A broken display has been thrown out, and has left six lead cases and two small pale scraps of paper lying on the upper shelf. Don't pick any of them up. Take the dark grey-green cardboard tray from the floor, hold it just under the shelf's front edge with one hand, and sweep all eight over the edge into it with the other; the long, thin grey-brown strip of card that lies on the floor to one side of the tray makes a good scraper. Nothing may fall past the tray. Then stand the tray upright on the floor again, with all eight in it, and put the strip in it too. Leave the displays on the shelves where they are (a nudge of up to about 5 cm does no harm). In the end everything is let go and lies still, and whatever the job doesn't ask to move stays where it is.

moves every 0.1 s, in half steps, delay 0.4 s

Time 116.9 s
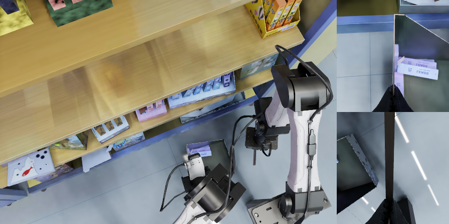C576 R574819302501600494599499485004 L519834288484572567596494529002

R495544502505532498500 L471506504499494513499
R498528499505520498500 L469508501498494514499
R502520496504512497500 L470508499498494514499
R501518494504508497500 L470506499498494514499
R502518492502506496500 L470506499498494514499
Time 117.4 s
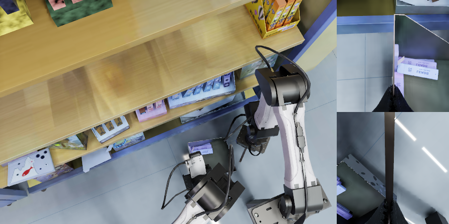C576 R570834305500600497589498454004 L520835290485571568595493529002

R502518490 L470504499498494514499
R504516491 L475504497499496511499
R504510495 L484502497498496508499
R503504504 L492500498
R502500505
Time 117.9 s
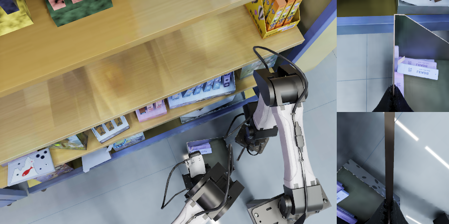C576 R570835305500600498587499450004 L519836290483572568595495530002

R503500504
R504500500 L504498502
R505500498 L505498503
R504500497 L504498502
L504498502
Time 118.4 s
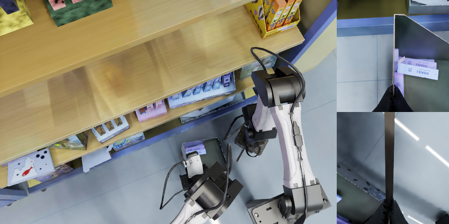C576 R569837304500600499586499449004 L516837289478571566595500532002

L504498502
L504498502
L504498502
L504498502
L504498502
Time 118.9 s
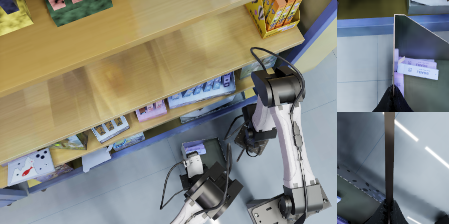C576 R570837305501600499586498449004 L516837289478571566595500532002

L504498502
L504498502
L504498502
L504498502
L504498502
L504498502501502498540
L504498502501502498540
L504498502501502498540
L502498501500502500525
L500500500500502500518
L501500498500502500506
hold
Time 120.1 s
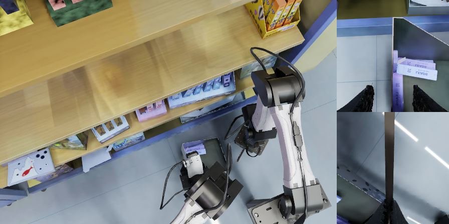C576 R570837305501600499586498449004 L516836290478571567595499532043

hold
L497502496
L497490496489500499500
L498480495480500495500
L501458498469500490500
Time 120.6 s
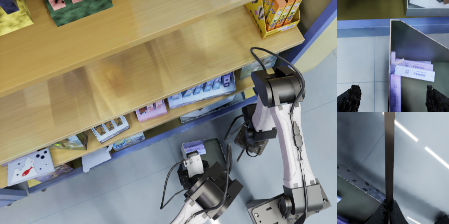C576 R570837305501600499586498449004 L517836290479571568595498532064

L509440504464500488500
R482506492 L515422507465502486500
R463512485 L518416499468502487500
R434522476 L495422482468504492500
R415530474 L474432470471504495500
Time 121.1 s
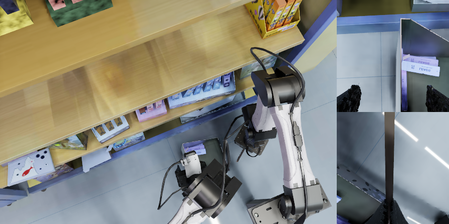C576 R570837305501600499586498449004 L514832289479577560594500533064

R405532482505510503500 L434446458477504498500
R400532487506514505500 L407454452482504501500
R400532491506516505500 L394458453487504499500
R401534489506516505500 L401454467495506496500
R411538487505516504500 L428452489502508490500
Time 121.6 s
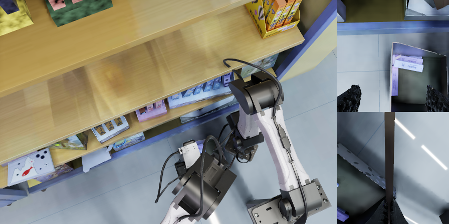C576 R560840298503600496589496455004 L514816290484584551594497534064

R427540481501518503500 L451452506510510489500
R449542481497518501500 L486466520510512489500
R462542482495516497500 L509478524509512491500
R480542486495514497500 L522486524506510492500
R492540488495510497500 L520488518506508492500
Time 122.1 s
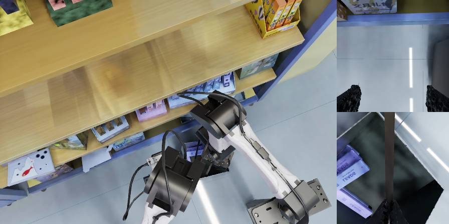C576 R540848294500600501590500456004 L489809277479589541593505537064

R502534492495510497500 L519488516504506491500
R503528495495508497500 L517488515503506493500
R502516496496506498500 L515490511503504495500
R499508497496504498500 L510494507
L504500502
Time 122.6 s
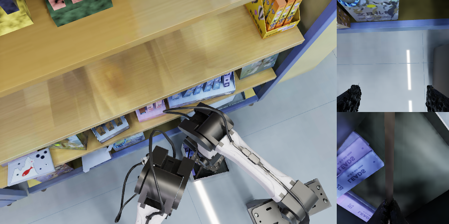C576 R533856292500600501588500452004 L487807278482588544594502534064

hold
hold
hold
hold
hold
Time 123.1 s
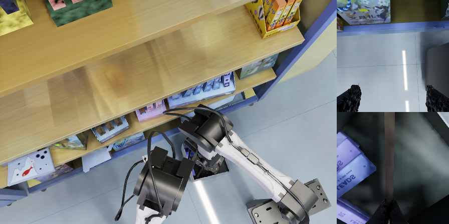C576 R534859291501600500587499451004 L489805280485588546595499532064

L497502496
L497502496
hold
hold
hold
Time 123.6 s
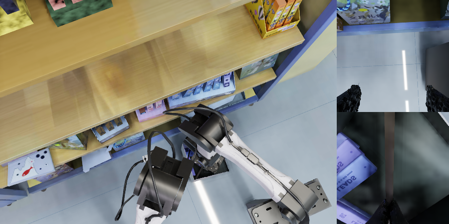C576 R534859291502600499587498450004 L489805280486588546595499532064

R498500499499500502536
R500500500499500502536
R500500500499500502521
hold
hold
hold
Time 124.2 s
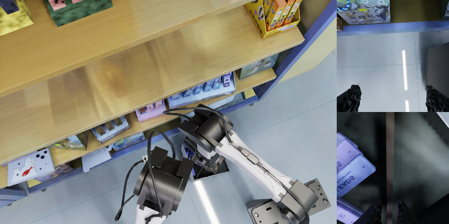C576 R534859291502600499586498450028 L489805280486588546595499532064

R498486504
R496472505
R494448508
R491424515
R489394533506500505500
R495380544507500508500
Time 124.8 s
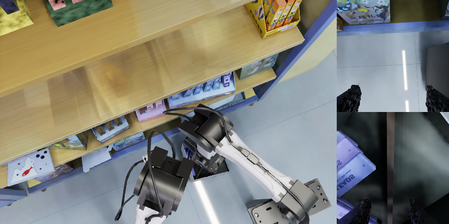C576 R534859291502600498586498450039 L489805280486588546595499532064

R517370543508500506500
R532372539506498505500
R530388534506496505500
R522404534508494506500
R508438530508492506500
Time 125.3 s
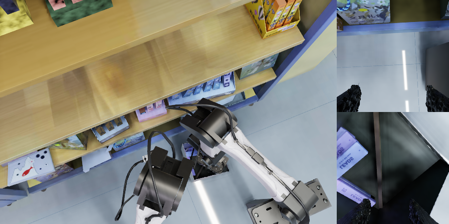C576 R539842290504600496585495448039 L489805280486588546595499532064

R501464522506492505500
R496480518505494503500
R495484515505496503500
R495484515
R495484515
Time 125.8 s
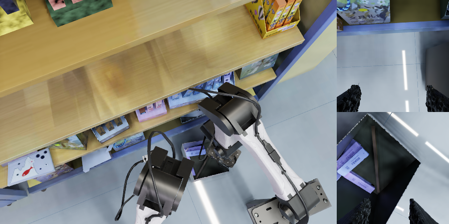C576 R544827293502600497585496448039 L489805280486588546595499532064

R493484515
R492488516
R495494511
R498498504
hold
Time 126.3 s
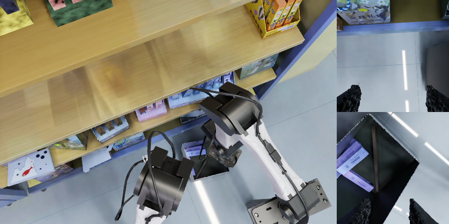C576 R544826293502600497586497450039 L489805280486588546595499532064

hold
hold
R498500504
R498500504
R498500504
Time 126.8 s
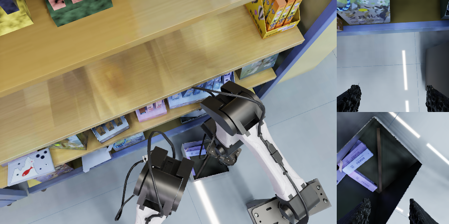C576 R544825294501600498587498450039 L489805280486588546595499532064

hold
hold
hold
hold
hold
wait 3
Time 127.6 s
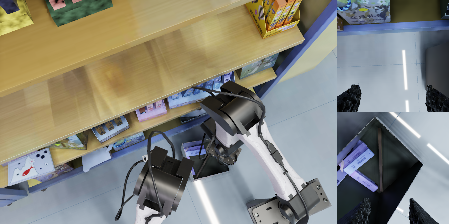C576 R544825295501600499587499450039 L488805280485588546595499532064

done
